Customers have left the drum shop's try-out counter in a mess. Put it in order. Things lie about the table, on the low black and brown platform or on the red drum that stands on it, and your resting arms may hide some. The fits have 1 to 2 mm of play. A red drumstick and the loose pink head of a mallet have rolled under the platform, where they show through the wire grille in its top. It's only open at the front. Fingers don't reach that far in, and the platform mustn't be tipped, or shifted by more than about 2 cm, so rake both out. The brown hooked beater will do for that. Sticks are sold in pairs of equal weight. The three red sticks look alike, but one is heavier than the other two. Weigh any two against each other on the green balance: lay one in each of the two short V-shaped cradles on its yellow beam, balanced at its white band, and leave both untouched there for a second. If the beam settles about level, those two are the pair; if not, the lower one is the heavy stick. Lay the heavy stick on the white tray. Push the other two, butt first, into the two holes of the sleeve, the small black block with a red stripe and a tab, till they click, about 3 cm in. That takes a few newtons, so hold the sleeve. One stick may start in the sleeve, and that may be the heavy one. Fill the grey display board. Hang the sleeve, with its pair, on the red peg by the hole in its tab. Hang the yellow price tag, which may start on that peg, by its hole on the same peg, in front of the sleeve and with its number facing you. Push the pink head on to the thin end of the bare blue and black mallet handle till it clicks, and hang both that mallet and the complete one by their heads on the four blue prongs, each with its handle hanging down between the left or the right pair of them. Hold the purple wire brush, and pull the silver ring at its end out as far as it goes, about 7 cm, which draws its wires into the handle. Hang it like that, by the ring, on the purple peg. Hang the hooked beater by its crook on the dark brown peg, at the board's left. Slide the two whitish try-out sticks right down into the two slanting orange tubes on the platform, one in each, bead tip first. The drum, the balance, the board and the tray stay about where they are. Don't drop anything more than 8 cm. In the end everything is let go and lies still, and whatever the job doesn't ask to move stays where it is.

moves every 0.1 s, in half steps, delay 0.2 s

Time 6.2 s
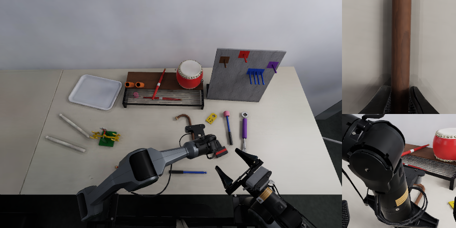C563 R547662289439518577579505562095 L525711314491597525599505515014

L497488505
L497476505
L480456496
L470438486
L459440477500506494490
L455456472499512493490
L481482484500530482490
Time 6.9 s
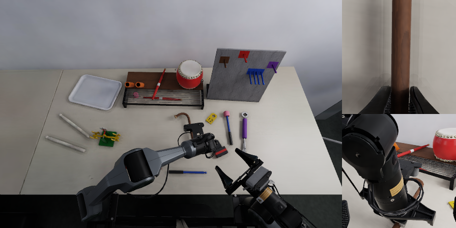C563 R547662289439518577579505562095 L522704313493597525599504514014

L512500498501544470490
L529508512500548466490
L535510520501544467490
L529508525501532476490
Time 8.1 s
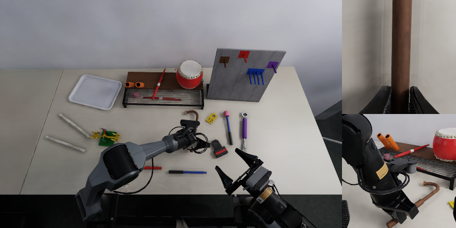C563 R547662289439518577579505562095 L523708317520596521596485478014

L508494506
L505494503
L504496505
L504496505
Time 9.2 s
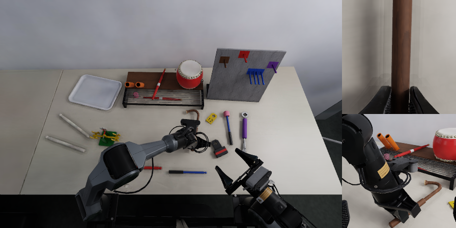C563 R547662289439518577579505562095 L524707318522595522596483478014

L501498520500500500490
L501500538
L502500564
L501500578
L498500557498500504490
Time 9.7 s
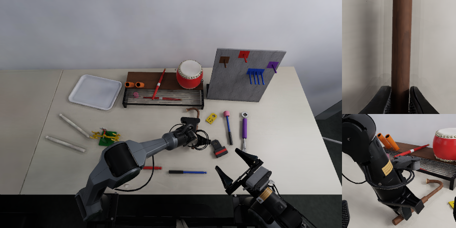C563 R547662289439518577579505562095 L524707323523595522596482479014

L498498557
L499498564
L502498551
L498498559
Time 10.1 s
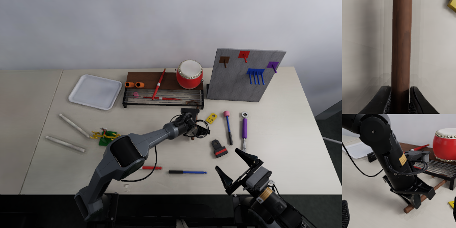C563 R547662289439518577579505562095 L525707334522595522596482480015

L499498567
L499498551
L485498547
L475500545
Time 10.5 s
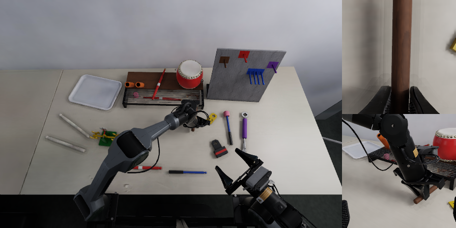C563 R547662289439518577579505562095 L525707345522595522596482480015

L450500534
L427502520
L441500505
L439498502
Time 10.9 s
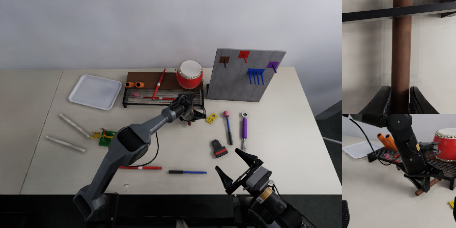C563 R547662289439518577579505562095 L518708351521595521596483479015

L432498500
L445498500
L439498502
L430498502
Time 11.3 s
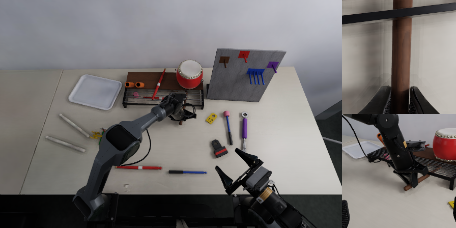C563 R547662289439518577579505562095 L507708351521596521596483479015

L445496500
L439496502503500500490
L430496502
L445496500
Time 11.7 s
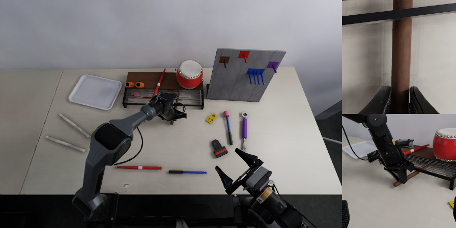C563 R547662289439518577579505562095 L497708352521596521596483480015

L439494505
L433494505
L446494501
L440494504
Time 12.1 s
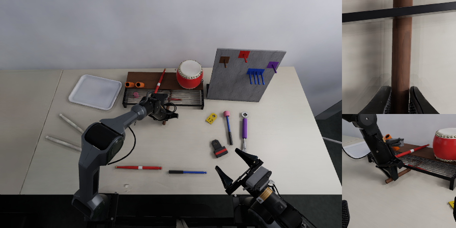C563 R547662289439518577579505562095 L486709352521596521597483480014

L432494503
L446494501
L439496502
L432496503501502502490
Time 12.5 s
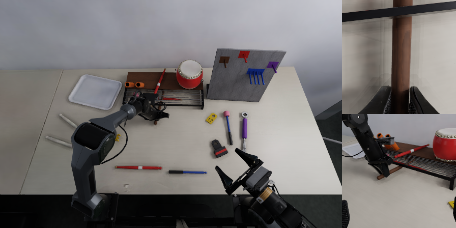C563 R547662289439518577579505562095 L475708352521596521597483480015

L446494501
L439494502
L432496500
L445496500
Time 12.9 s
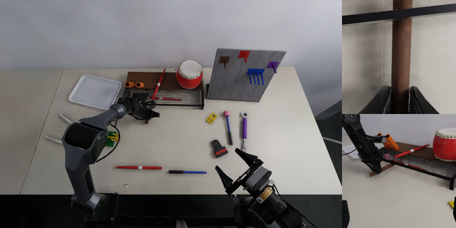C563 R547662289439518577579505562095 L465708353521596521597484480015

L439496499
L433496499
L448496497
L466496484
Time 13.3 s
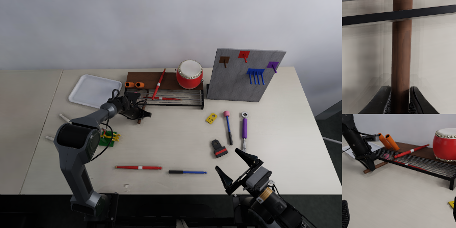C563 R547662289439518577579505562095 L454708353521595521597483480015

L484496469
L502498456499496498490
L515498453500490500490
L529498451502480499490
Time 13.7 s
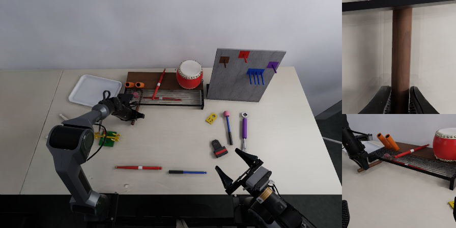C563 R547662289439518577579505562095 L449708349521596521597483480015

L542496451502474499490
L545498448502472499490
L544498450500472500490
L538498446500474500490
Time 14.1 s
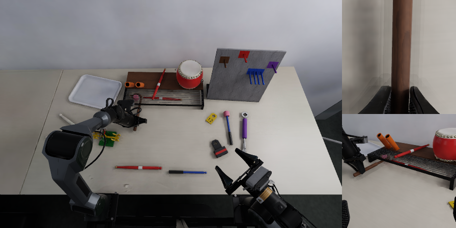C563 R547662289439518577579505562095 L454708341518595524598483494015

L534498445500476500490
L527498443502482499490
L523498441502484499490
L519498436502488499490
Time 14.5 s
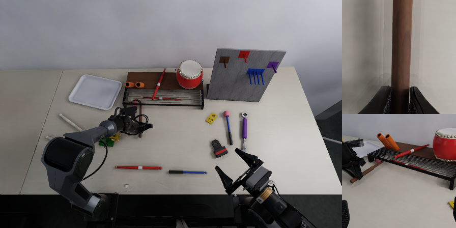C563 R547662289439518577579505562095 L459708332514596526598483509015

L516498436500490500490
L515500440501492502490
L513500447501494502490
L511498457502494499490
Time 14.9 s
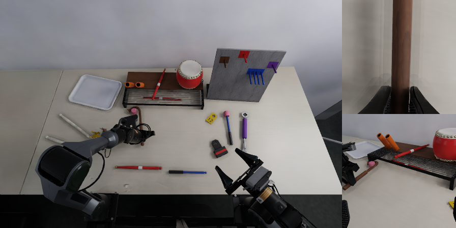C563 R547662289439518577579505562095 L461708322512596527597483516015

L508498472
L506498476
L507498478501500502490
L506500476
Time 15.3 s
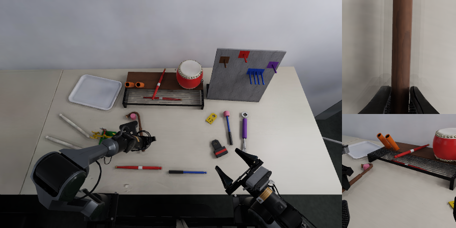C563 R547662289439518577579505562095 L462708317512595527597482519015

L505500478501500502490
L505500478500500500490
L506500479
L506500479500500500490
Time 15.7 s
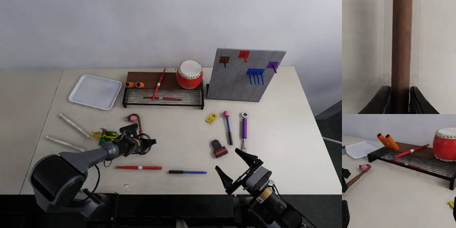C563 R547662289439518577579505562095 L463708314511595528596483520015

L504500486
L503500492
L502498496
L502498496
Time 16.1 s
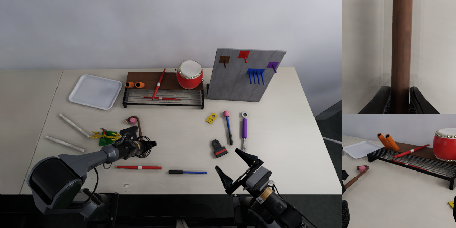C563 R547662289439518577579505562095 L463708312511595528596483522015

L502498496
L502500496
L502500496
L502500496
L502500496
L502500496
L502500496
L502500496
hold
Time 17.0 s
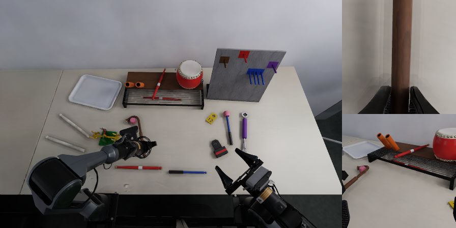C563 R547662289439518577579505562095 L463708312511595528596483521015

hold
hold
hold
L500488506
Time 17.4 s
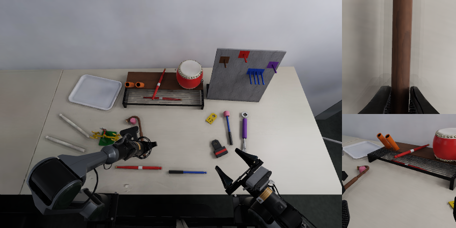C563 R547662289439518577579505562095 L464708311511595528596483521015

L500476513
L513462512500504500490
L528450508500508500490
L566464504498520501490
L601482498498532501490
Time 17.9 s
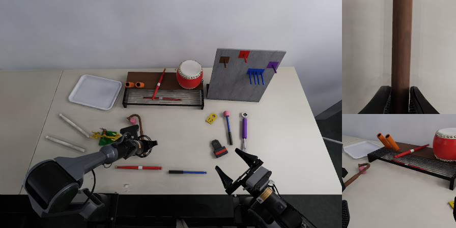C563 R547662289439518577579505562095 L465703313512595529597483518015

L628498496497542500490
L634510494496544501490
L637512494496546501490
L637514494497546503490
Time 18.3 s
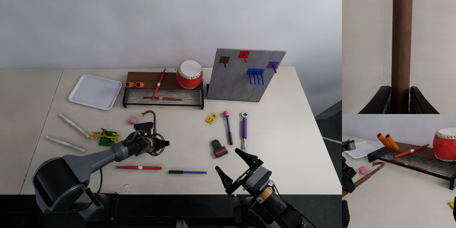C563 R547662289439518577579505562095 L484701313518595526598482497015

L630512495498544501490
L622512496498542501490
L595514503497532503490
L573516512497524503490
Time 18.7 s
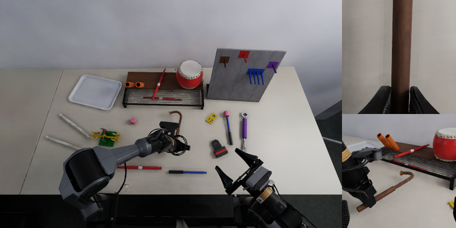C563 R547662289439518577579505562095 L506703312523595520595483472015

L541518520497514503490
L519520526497508500490
L507514518
L502508512
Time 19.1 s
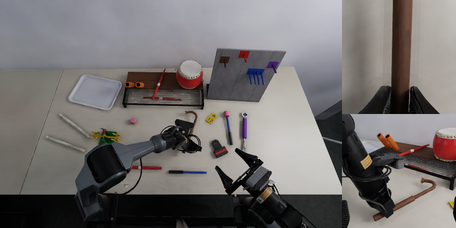C563 R547662289439518577579505562095 L516706314524595517591484462015

L502502512
L503500510
L503500510
L502500509
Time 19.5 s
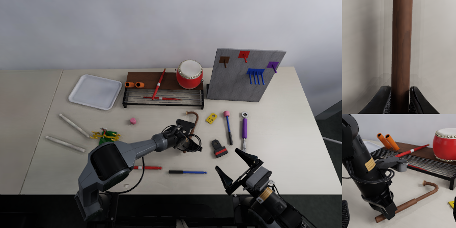C563 R547662289439518577579505562095 L515707315524596516591484461015

L502500509
L502500509
L502500509
L502500509
L501500507
L501500504
hold
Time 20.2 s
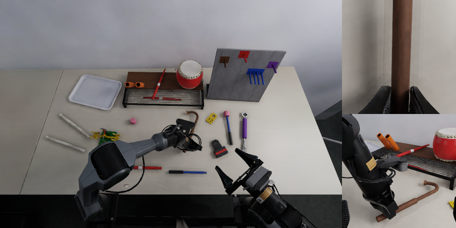C563 R547662289439518577579505562095 L516707316525596516591483462015

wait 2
L500502518
L499504535
L498504559
L498502572
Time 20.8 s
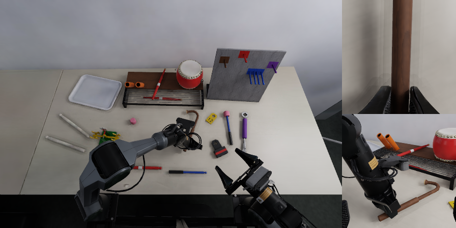C563 R547662289439518577579505562095 L516707318525595516591482462015

L498500581
L498498584
L498500557
L497500555
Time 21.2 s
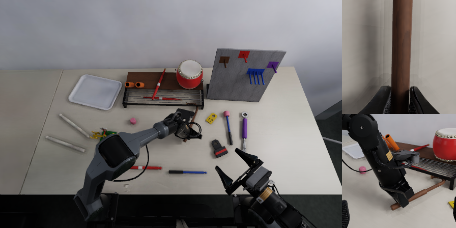C563 R547662289439518577579505562095 L517708332526595517591482462015

L498500562
L498500547
L473500536
L453500525
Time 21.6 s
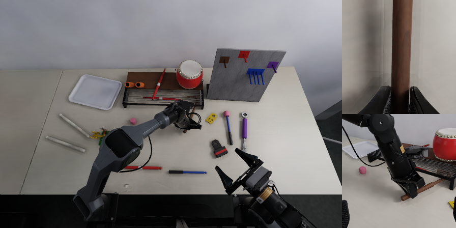C563 R547662289439518577579505562095 L517708343525595516591482462015

L431502517
L416502509500500503490
L436500502
L436498502
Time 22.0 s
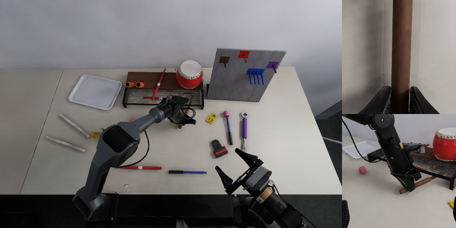C563 R547662289439518577579505562095 L507708346525596515591483462015

L430498502
L443498501
L437498503
L432498503
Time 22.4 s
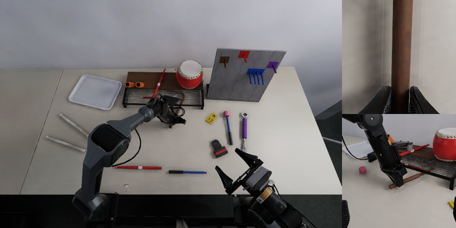C563 R547662289439518577579505562095 L496709347524596515591483462014

L446496501
L454496495
L463496484
L476498468
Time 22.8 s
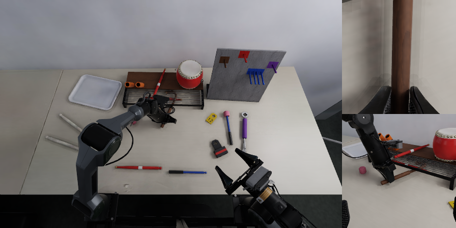C563 R547662289439518577579505562095 L487709347524596515591483462014

L488498458
L500498448
L506498439500498500490
L514498433
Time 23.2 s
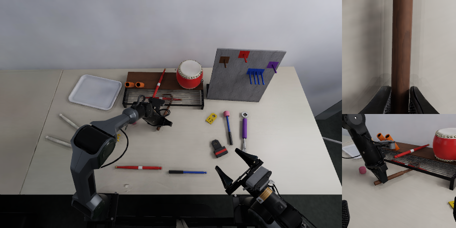C563 R547662289439518577579505562095 L483709342524596515591483462014

L517498430
L515498432
L514498433
L513498431
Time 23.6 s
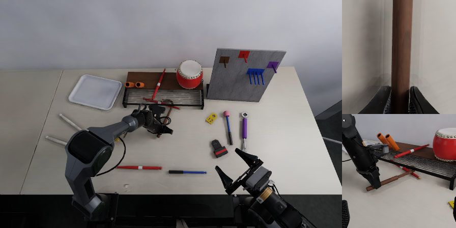C563 R547662289439518577579505562095 L485708331524596515591483463014

L511498433
L512498437
L509498445
L508498454
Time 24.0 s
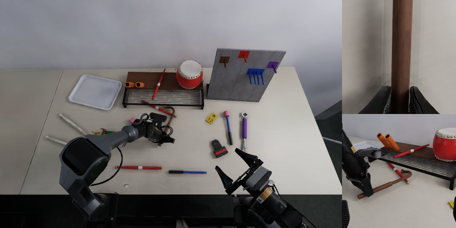C563 R547662289439518577579505562095 L487708321524596515591482463014

L504498471
L502500475
L503500476
L503498476
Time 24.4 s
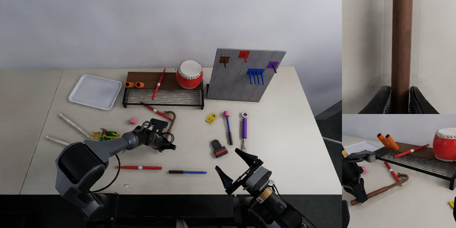C563 R547662289439518577579505562095 L488708315524596515592482464015

L503498476
L502498477
L502500477
L502500477
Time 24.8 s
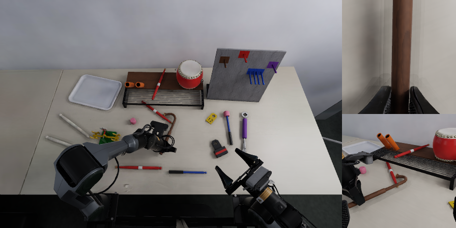C563 R547662289439518577579505562095 L488708312524596515592483464015

L501498483
L499498490
L500498494
L500500494
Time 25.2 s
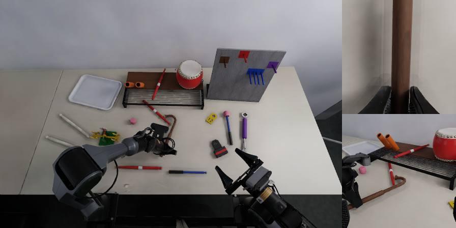C563 R547662289439518577579505562095 L489708310524596515592483464015

L500500494
L500500494
L498500494
L498500494
L499498496
L500498497
